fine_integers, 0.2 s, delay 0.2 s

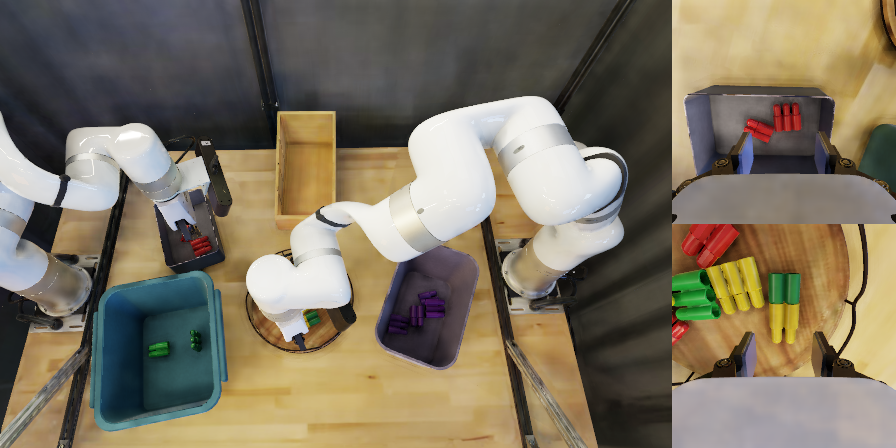R -112 8 72, 0 0 -100, -91 -41 0, 50. L 110 231 123, 0 0 -100, -94 -34 0, 59. Camera -320 -88 991, 43 0 -90, -4 -100 -1
-11200,823,7237,26334,-17068,-58,4985,10958,23144,12301,25650,-18059,-11,5925

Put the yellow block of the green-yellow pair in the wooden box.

-11153,842,6558,26338,-17086,-69,4860,10948,23151,12290,25641,-18055,-4,5996
